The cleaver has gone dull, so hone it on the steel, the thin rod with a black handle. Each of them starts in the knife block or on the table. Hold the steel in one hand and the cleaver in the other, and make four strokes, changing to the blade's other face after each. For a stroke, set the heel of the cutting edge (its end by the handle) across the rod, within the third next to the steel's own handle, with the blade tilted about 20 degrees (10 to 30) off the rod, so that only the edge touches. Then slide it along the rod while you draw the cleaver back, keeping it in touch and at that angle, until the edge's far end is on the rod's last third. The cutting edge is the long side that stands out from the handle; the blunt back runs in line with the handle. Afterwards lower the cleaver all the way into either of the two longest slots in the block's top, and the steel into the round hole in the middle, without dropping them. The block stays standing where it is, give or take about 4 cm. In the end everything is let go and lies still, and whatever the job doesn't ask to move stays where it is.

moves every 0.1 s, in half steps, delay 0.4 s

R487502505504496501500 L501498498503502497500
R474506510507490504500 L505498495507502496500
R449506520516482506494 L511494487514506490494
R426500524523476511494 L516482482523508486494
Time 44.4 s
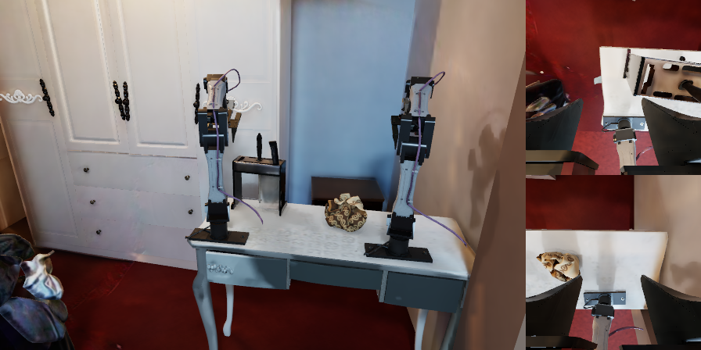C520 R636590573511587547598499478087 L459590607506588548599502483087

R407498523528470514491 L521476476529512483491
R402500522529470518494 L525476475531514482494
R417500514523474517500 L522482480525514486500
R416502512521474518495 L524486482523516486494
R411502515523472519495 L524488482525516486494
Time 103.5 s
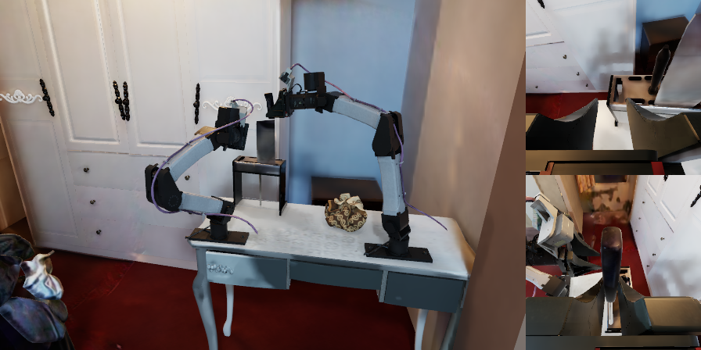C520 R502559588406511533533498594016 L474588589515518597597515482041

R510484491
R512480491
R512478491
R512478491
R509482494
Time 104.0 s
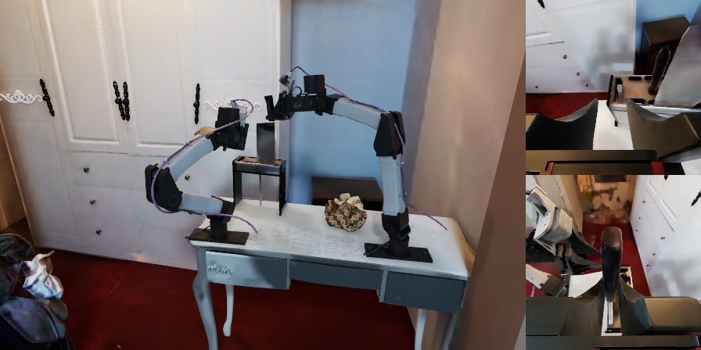C520 R502562588406511533533498594016 L474588589515518597597515482041

R505490497
hold
R500506502
R499506502
R499504502
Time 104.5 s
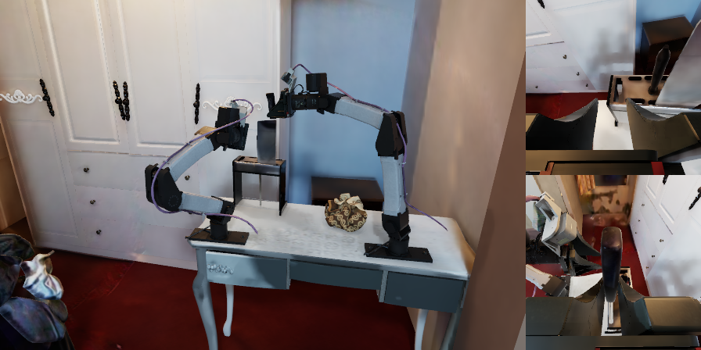C520 R504559587406509533533497594016 L474588589515518597597515482041

R498504500
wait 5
R497520503
R497536505498498499490
R497562505
R499572502497498497490
R502554500
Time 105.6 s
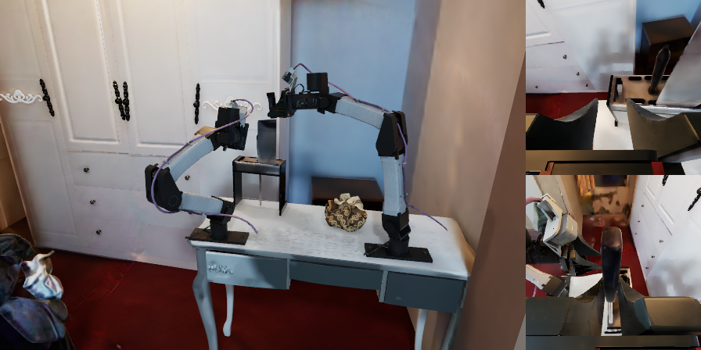C520 R504559587406509533533496594016 L474588589515518597597515482041

R503552497
R503550495504500501490
R504546493
R503558495501500498490
R501562496
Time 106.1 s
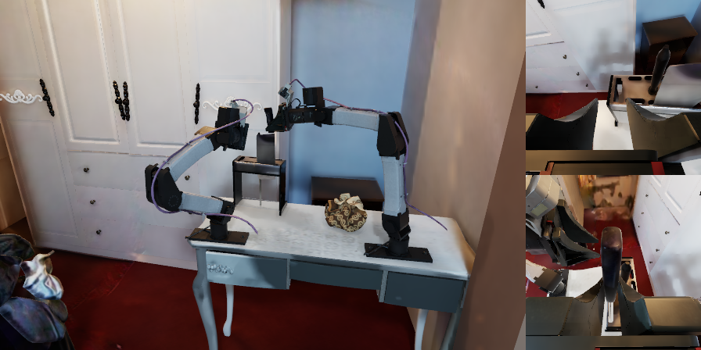C520 R502574589406513532532499595016 L474588589515518597597515482041

R501554496
R503554495
R501546496
R501544496
R501536498
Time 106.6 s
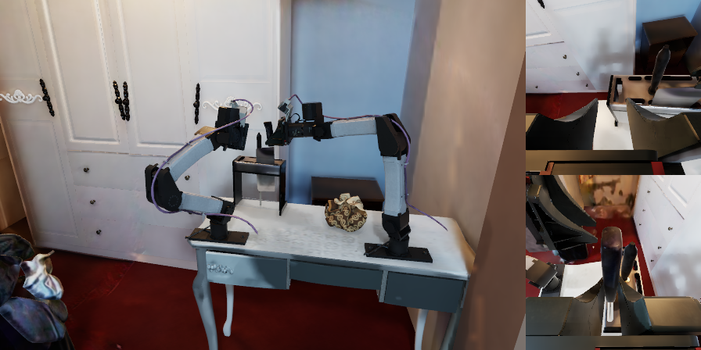C520 R502587589406513531531498595016 L474588589515518597597515482041

R500532498
R498528500
R498528500
R498528500
R496526501
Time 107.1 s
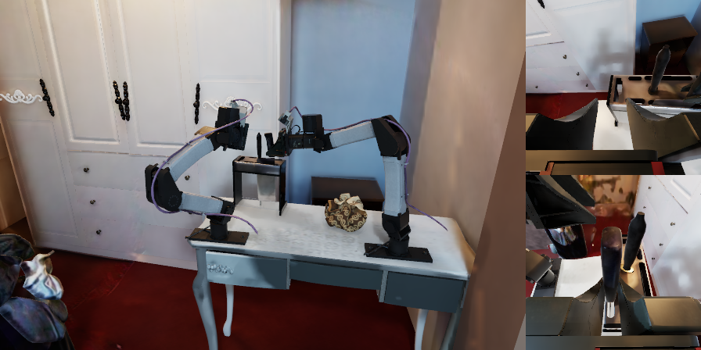C520 R503598588406512531531498595016 L474588589515518597597515482041

R496528501
R497530503
R495534503
R495532503497502495490
R495528503497502495490
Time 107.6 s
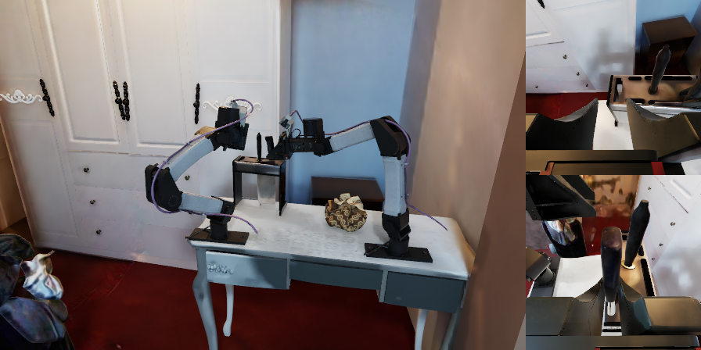C520 R503600588406511531531497595016 L474588589515518597597515482041

R495526503497500495490
R495526503497500495490
R495526503497502495490
R495526503497502495490
R495524503
R497518503
R499510502
hold
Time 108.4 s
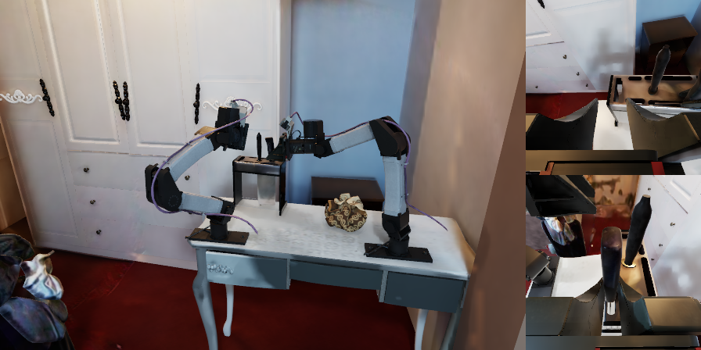C520 R503602588406511531531497595016 L474588589515518597597515482041

hold
R500500500500500500527
R500502500498500500527
R516500496498500500522
R531498492
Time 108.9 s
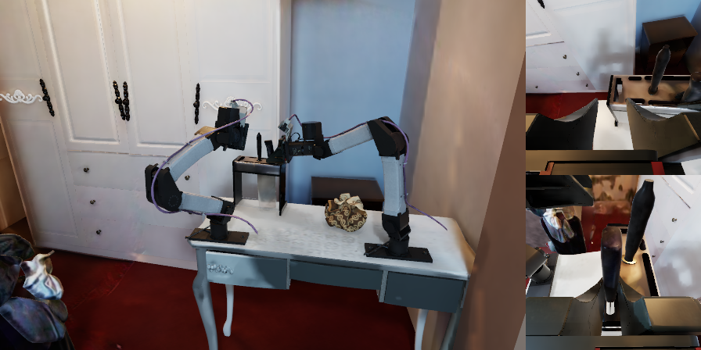C520 R503605588406513532531497595016 L474588589515518597597515482041

R547488482
R561474479
R546474479
R539462476
R539458474497494497500
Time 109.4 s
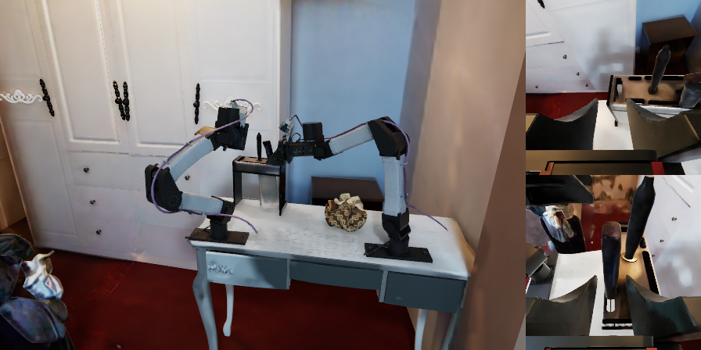C520 R504605588406513532532497595042 L474588589515518597597515482041

R534452479
R525436484503496503500
R512444489505494505500
R506460492503496505500
R505474495
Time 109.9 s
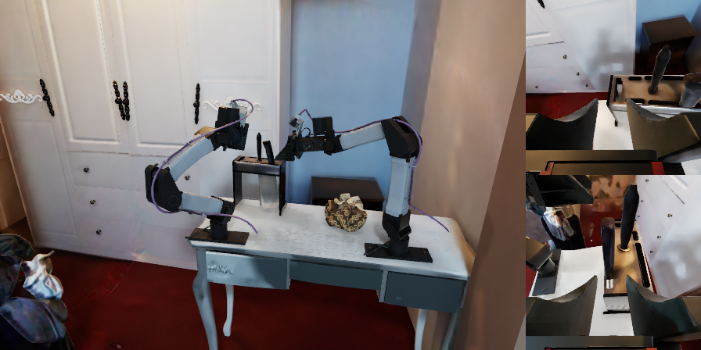C520 R514600585407515534534499594042 L474588589515518597597515482041

R503478495
R503478495
R503480495
R503480495
R503484495
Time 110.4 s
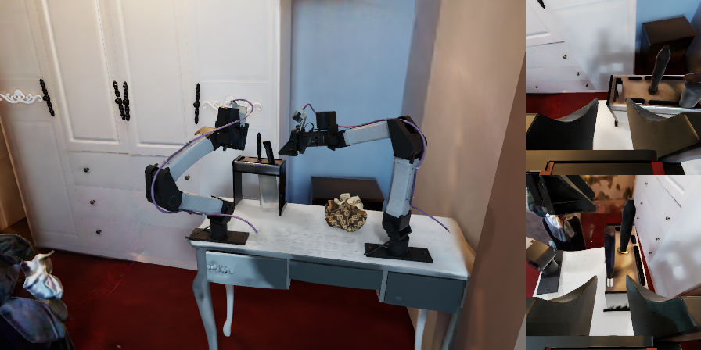C520 R515595584407514533533498594042 L474588589515518597597515482041

R501490496
hold
hold
hold
hold
hold
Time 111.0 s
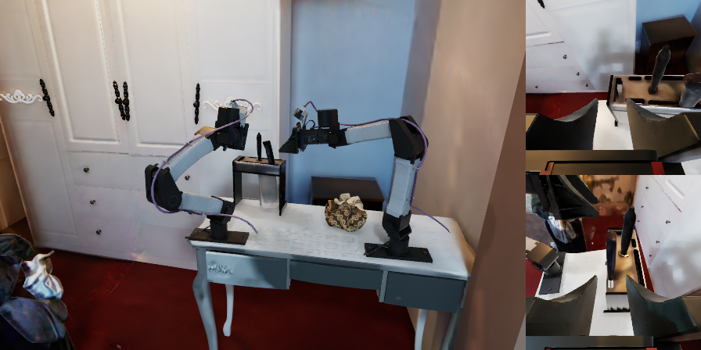C520 R516592584406513532532497595042 L474588589515518597597515482041

hold
hold
hold
hold
hold
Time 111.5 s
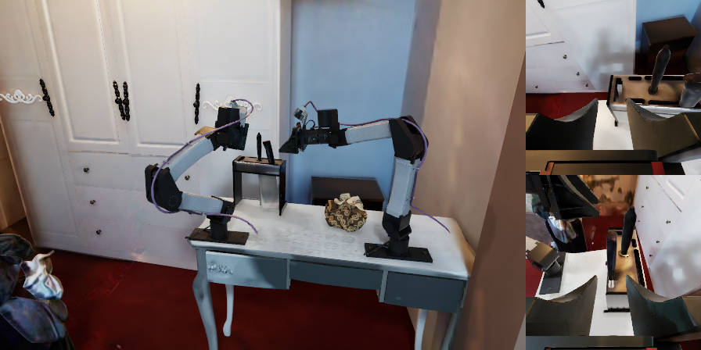C520 R516592584406513532532497595042 L474588589515518597597515482041

hold
hold
hold
hold
